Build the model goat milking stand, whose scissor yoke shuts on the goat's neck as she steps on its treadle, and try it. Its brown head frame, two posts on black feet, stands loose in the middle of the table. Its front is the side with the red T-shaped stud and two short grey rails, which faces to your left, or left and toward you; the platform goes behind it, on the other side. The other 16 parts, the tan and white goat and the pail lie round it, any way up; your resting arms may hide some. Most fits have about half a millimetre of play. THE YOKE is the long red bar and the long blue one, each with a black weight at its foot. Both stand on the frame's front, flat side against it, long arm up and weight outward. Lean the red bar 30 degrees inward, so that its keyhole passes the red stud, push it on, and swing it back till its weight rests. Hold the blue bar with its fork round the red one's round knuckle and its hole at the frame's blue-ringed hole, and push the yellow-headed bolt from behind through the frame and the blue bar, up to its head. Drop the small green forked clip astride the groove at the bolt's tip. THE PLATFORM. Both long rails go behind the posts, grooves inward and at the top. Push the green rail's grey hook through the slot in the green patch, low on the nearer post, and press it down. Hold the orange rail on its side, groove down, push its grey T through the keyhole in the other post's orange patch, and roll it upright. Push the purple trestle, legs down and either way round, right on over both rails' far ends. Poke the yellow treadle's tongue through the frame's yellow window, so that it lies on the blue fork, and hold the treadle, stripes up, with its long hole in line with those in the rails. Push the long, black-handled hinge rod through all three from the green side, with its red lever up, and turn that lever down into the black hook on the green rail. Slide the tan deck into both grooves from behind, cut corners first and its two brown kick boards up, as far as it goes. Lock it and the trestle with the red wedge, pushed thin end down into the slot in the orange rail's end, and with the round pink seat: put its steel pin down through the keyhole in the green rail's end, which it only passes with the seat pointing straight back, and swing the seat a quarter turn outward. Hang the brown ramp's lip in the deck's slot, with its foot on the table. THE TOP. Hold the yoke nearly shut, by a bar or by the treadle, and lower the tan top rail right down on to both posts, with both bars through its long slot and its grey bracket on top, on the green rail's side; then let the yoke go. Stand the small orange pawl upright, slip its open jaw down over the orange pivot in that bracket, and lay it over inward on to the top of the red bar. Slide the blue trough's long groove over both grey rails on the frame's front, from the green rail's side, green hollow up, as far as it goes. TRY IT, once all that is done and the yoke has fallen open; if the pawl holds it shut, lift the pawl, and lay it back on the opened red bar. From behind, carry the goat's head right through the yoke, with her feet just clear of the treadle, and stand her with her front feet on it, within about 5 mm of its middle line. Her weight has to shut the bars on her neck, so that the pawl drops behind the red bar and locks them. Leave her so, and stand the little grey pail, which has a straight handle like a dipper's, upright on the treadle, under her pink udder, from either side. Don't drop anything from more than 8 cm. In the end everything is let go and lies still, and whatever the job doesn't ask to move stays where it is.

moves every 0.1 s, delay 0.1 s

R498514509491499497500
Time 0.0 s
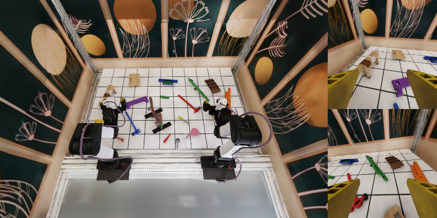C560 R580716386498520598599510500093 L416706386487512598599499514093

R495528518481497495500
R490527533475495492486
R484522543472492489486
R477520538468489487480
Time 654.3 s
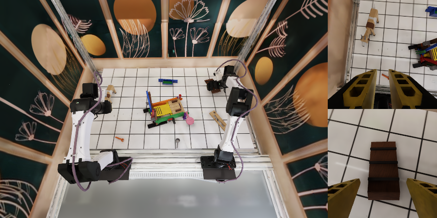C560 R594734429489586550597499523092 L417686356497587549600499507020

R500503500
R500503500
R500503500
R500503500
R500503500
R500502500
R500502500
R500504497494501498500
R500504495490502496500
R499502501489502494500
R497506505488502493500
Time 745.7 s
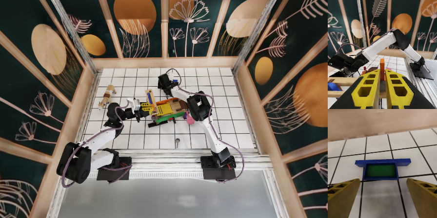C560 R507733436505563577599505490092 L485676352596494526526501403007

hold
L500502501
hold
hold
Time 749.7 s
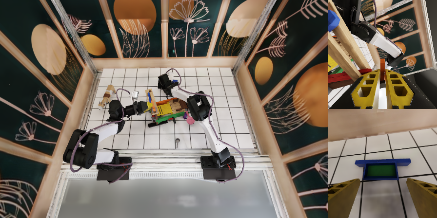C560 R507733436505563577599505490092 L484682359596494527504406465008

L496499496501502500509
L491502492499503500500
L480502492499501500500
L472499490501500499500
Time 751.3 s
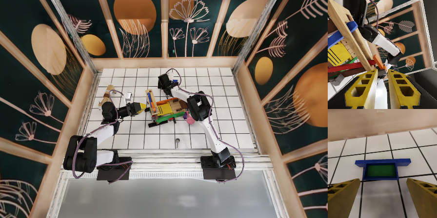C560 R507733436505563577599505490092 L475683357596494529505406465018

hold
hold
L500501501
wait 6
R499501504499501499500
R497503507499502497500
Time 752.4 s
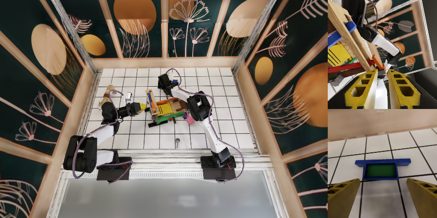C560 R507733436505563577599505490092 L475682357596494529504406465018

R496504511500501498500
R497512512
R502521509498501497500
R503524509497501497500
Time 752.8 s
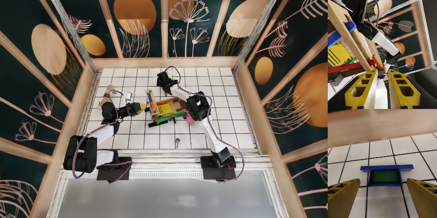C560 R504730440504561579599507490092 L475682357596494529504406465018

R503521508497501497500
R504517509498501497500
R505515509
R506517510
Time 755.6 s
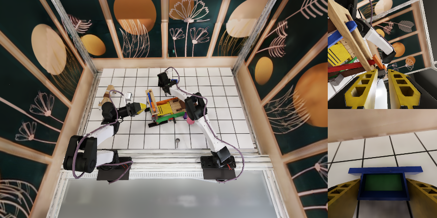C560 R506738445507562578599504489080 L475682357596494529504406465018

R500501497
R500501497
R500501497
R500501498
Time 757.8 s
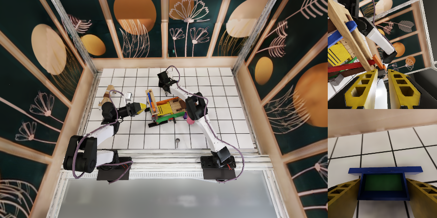C560 R506737442507568573599502488080 L475683357596494529504406465018

R496472510507499501490
R496475509507500502490
R498481507506500502490
R498487506505501502490
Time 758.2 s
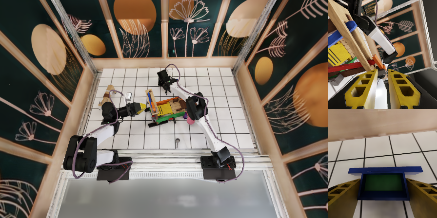C560 R506733443506566575599502490080 L475683357596494529504406465018

R499493505504501501490
R499498504503501501490
R500499504
R501500503
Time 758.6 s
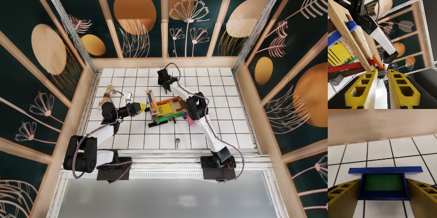C560 R505730443506565576599503490080 L475683357596494529504406465018

R501501502
R501502501
R501503500
R500504499
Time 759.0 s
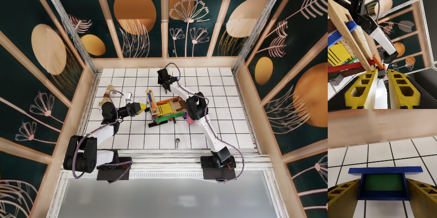C560 R505729444506563578599504489080 L475683357596494529504406465018

R500504499
R500504499
R501504499
R503494495496500498490 L488500507499498500500
R505483490494500495490 L476500513498495500500
R497457483496498495490 L460496534498484502500
R489438476498496495490 L450490552498475505500
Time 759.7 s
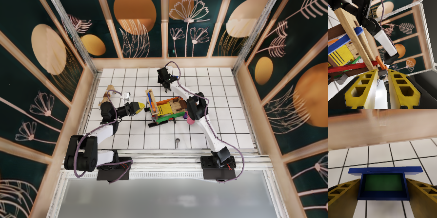C560 R505725445506563578599504489080 L470683360594495533506406467018

R474429466501492495490 L445485561500470509500
R459421459504488496490 L442487563499466512500
R450425451505486496490 L436494557496464517500
R448435448504485496490 L430499552493462520500
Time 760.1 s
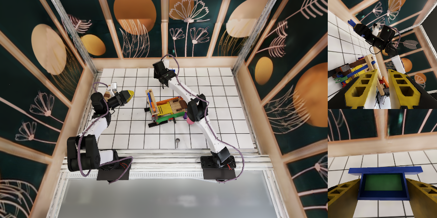C560 R496704438501558581600504496080 L454676379581500559523408468018

R451449445503485495490 L423504540488462526500
R454459444502486495490 L419508527484462529500
R454467441501486495490 L418514507479465533500
R451467440501485497490 L419519490475468535500
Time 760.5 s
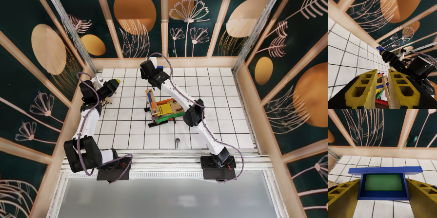C560 R477685424487551585599504513080 L431671393551520584554417487018

R450477436500485498490 L423523469469474535500
R448494435498485497490 L427522454466477535500
R448522435494485494490 L435520437463483534500
R448532435492485494490 L443519425460486532500
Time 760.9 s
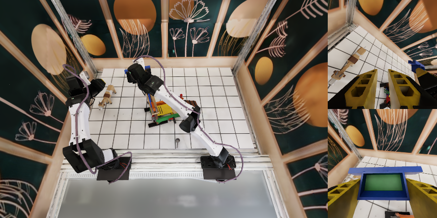C560 R458670404471544585595508529080 L407672387514551585578442522018

R450539435491486495490 L453517415458490528500
R451547435490486496490 L461513409458493524500
R456562433488486494490 L472509412461495518500
R459570431487486493490 L479505417465496513500
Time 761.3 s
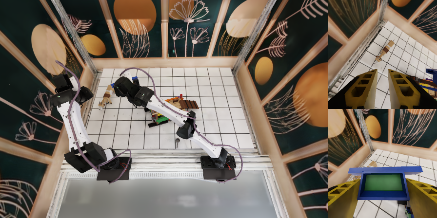C560 R442678384461549577590506542080 L391672366487577563586478546018

R461554433489487500490 L487500438475496508500
R460538436492488507490 L491497455484496506500
R469548454494491508490 L495497475492497503500
R476561470496493507490 L497497487497498501500
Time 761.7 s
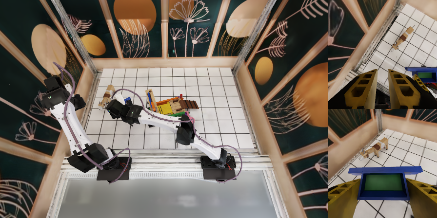C560 R432701363457561567585502553080 L386672350477587544586497551018

R487570486497496506490 L498496492
R493571493497497505490 L498496494
R499560495497498504490 L499496494
R502552494496498501490 L499496495
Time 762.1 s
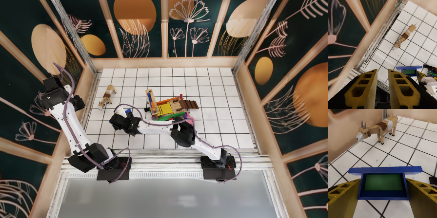C560 R430723358455562564583503556080 L385672349476587543586498551018

R501541494496499500490 L500497496
R501535495495499498490 L500498497
R501535495495498498490 L500499497
R503539494495498496490 L500499498
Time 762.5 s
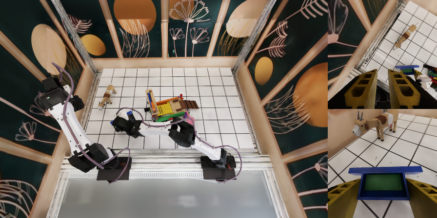C560 R430727358453560565583505556080 L385671348476587542585498552018

R504542494495498496490
R505544494495498495490
R505544494495498494490
R505542494495498494490
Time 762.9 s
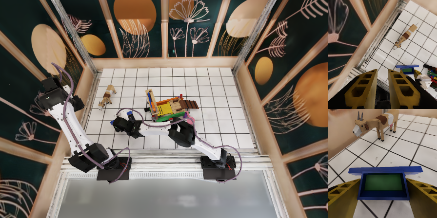C560 R430728358452560565583506556080 L385671348476587542585498552018

R505541494495498494490
R505541494495498494490
R505541494495498494490
R505541493495498494490
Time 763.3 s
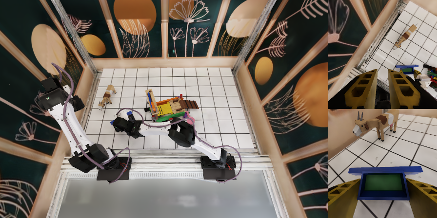C560 R430729358452559565583506556080 L385671348475587543585498552018

R506538494495499494490
R505525496496499496490
R501508498
R501501499
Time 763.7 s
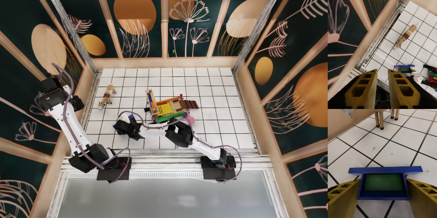C560 R431738356455564562582503557080 L385671348475587542585499552018

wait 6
R501501499
hold
hold
R501501499499500499514
R501501499499500499514
R501501499499500499512
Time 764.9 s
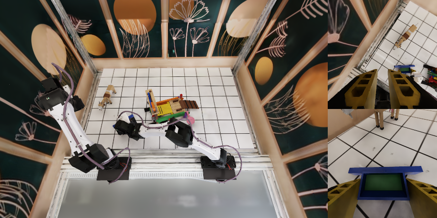C560 R431738356455564562582504557081 L385671348475587542585499552018

R502499502
R502498503503501498500
R501497503503501498500
R501496504503501499500
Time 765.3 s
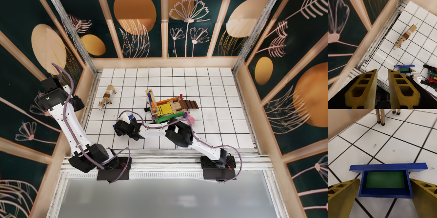C560 R431739355454566559582506557092 L385671348475587542585499552018

R501496504503501499500
R503491501503501500500
R506488497503501500500
R509483492
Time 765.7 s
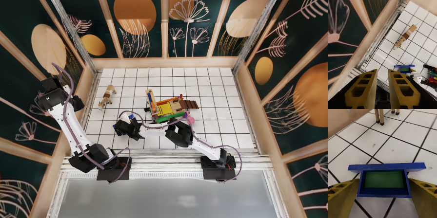C560 R432740355455566560582505557092 L385671348475587542585499552018

R511477489
R508464488
R505458486502500504500
R501462487502499504500
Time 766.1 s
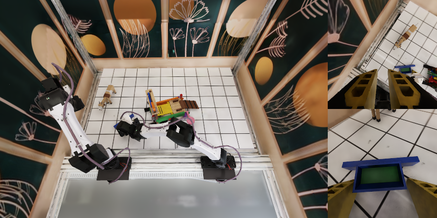C560 R436739355458567561583502556092 L385671348475587542585499552018

R499470488501499504500
R500479490501500503500
R501484491
R500484492
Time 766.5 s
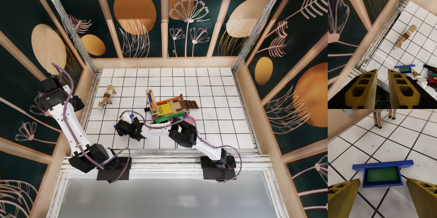C560 R436735354457566561583502556092 L385671348475587542585499552018

R500484491
R499484492
R499486496
R499491500
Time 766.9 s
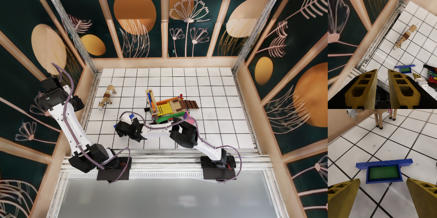C560 R436732351456565561582503557092 L385671348475587542585499552018

R500499501
R501503501
R501504501
R501504501
R500503501
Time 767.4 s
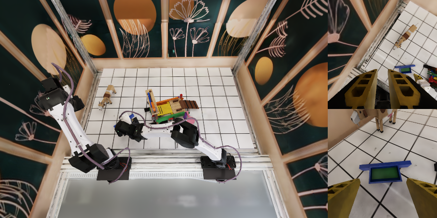C560 R436730351455565562583504556092 L385671348475587542585499552018

R500502501
R499502501
R499502501
R499502501
hold
R504493500498499495500
R509486498497499490500
R502457494496494492492 L498500500501497501500
R492431490496489496492 L497499500501495501500
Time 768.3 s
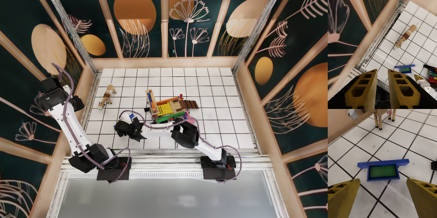C560 R437729351458568561583500556091 L385671348475587542585499553018

R493421507494477501486 L502508506500491500500
R498419526494466505490 L509516512500488499500
R517425540494460505485 L524531520498489499520
R528428545496458505490 L533539523497488500520
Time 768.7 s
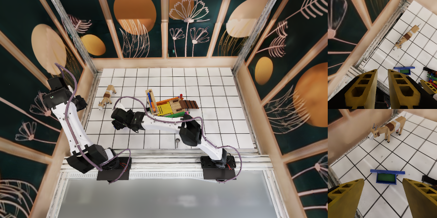C560 R435708356447569549571505570073 L387675350474588539582499558023

R538435531498453505485 L541543522499488502533
R541437513500449506489 L543543520501487504523
R552447500501445508484 L544543514505486507534
R560453495501444510489 L545542511508486509523
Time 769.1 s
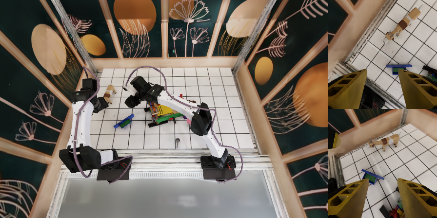C560 R449691376433569528545508589053 L405691356473590533581503559066

R568465492501446514485 L546542507513488510521
R570472491500448518490 L545541504518488510510
R570485489499453523493 L544543499523490508505
R567491490498459529500 L543544496528492506500
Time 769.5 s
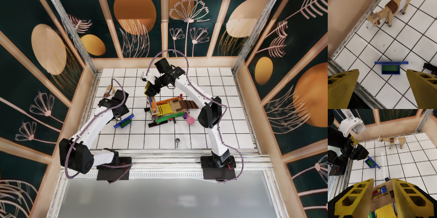C560 R469685383424565502510509599036 L422706356465586537580506560092

R560515503500467530500 L533547494527498504500
R554533517503475531500 L524547494525502503500
R536556526502485525500 L505536499516502504500
R521569530501492521500 L493525503508502506500
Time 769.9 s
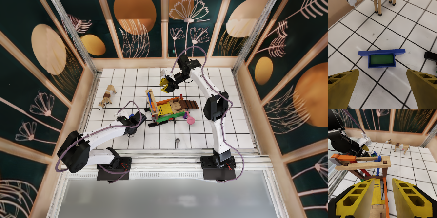C560 R494688391414547482478499598034 L436726349464574556583498555092

R491567514496496514500 L491510505503500505500
R466561504494499511500 L489505501500499507500
R452541492495499511500 L490502498498500507500
R446522486497498512500 L490502497498500508500
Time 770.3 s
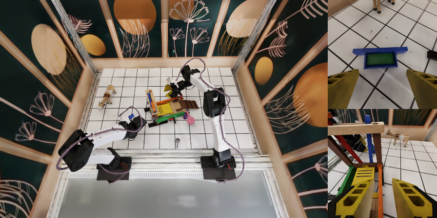C560 R495712395412542479478502598034 L436730350465572560583494555092

R455504483499496512500 L490502497498500508500
R467493481500496511500 L490502497498500508500
R481485487500496510500 L490502497498500507500
R490480491499497509500 L490502497498500507500
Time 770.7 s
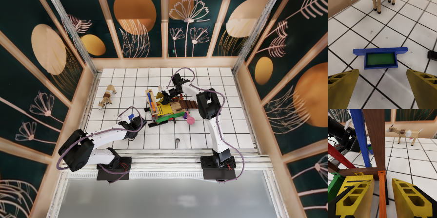C560 R483722390411539477476504597034 L436730350464571560583495555092

R493477495500497509500 L491502497498500507500
R495478494500496508500 L493501497498501506500
R496479492499496508500 L495501498498501504500
R496480492499496507500 L497500498
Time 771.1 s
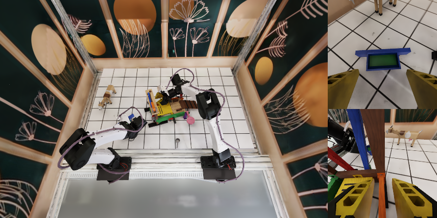C560 R482721390410539478477503597034 L434730350461570560583498555092

R496482492499496507500 L498500498
R497486493499497506500 L498500498
R497493494498497504500 L499500498
R499499496498498502500
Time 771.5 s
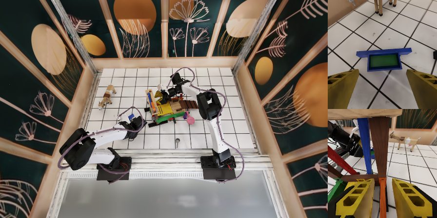C560 R481716389409534476475501597034 L434730350461570560584500555092

R499501498
R500503499
R500504500
R500504500
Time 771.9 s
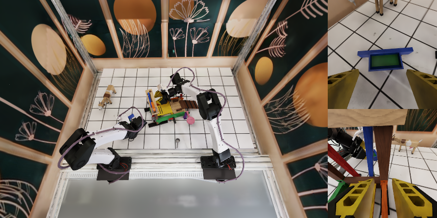C560 R481715388409532474473501596034 L433731350460570559584501555092

R500504500
R500504500
R500504500
R500504500
R501503501
R501503501
R500503501 L505504505503495496500
R500503501 L509509510506491493500
R500503501 L508511512505493495500
R500503501 L507508514505497496500
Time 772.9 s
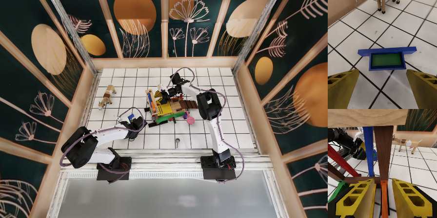C560 R480715388409532474473501596034 L433733349458570557582502558092

R500503501 L506503516505499496500
R500503501 L502504515504500497500
R500503501 L500507513503500498500
R500503501 L500509511
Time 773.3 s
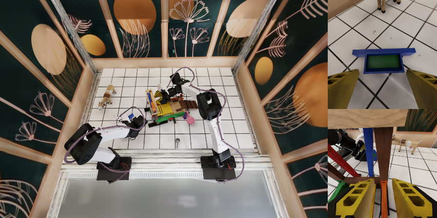C560 R480715388409532474473501596034 L433734352458570558580498560092

R501504501 L499511509
R501504500 L499511509
R501504500 L499510509
R501503500 L500510509
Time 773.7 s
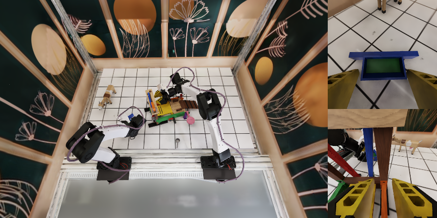C560 R480715388409532474473501596034 L432736354458569559580498560092

R501503500 L500510508
R500502500 L500511508
R500502500 L500510506499501499500
R501502500 L500510504
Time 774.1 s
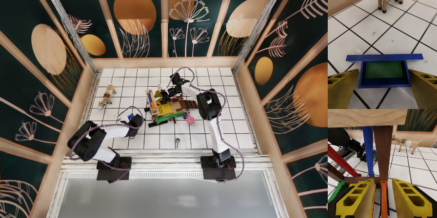C560 R480715388409532474473501596034 L430738355457569559579498561092

L502508503
L503506503
L503506502
L503506502
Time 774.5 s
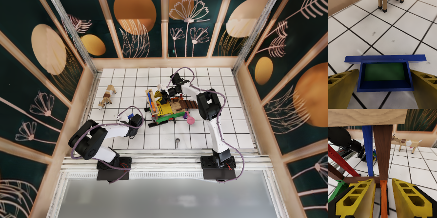C560 R480715388409532474473501596034 L430739356456569558579499561092

L502506501
L502505501
L502503501
L502501501
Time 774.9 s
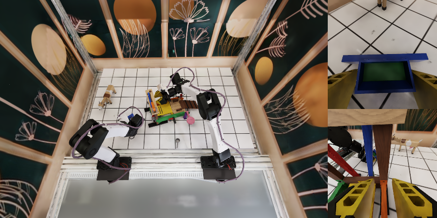C560 R480715388409532474473501596034 L430740356458569558580498560092

hold
hold
hold
hold
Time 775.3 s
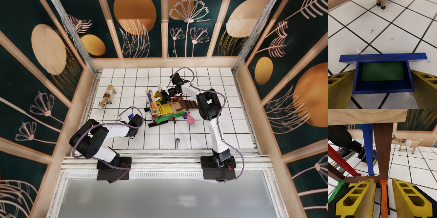C560 R480716388409532474473501596034 L430740356458570558580498560092

hold
hold
L500500500499500500460
L500500500499500500460
L499500500499500500460
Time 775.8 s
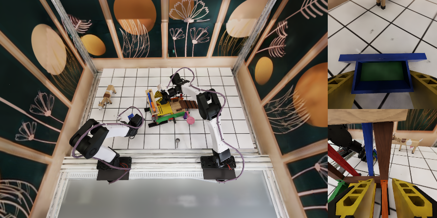C560 R481716388409532474473501596034 L430740356458570558580497560080

L500500500499500500460
L500500500499500500460
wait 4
L497495496498500502490
L495491492495500503490
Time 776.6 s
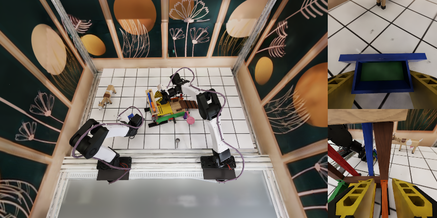C560 R481716388409532474473501596034 L430740356458570558580497560080

L498479496498500502490
L501469501501500499490
L502472505504500499490
L502480506505500499490
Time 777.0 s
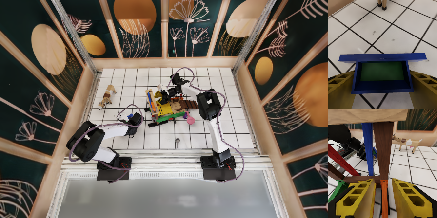C560 R481716388409532474473501596034 L430737355458572555580501560080

L499489502
L499492501
L499491502503499501490
L500491503504499500490
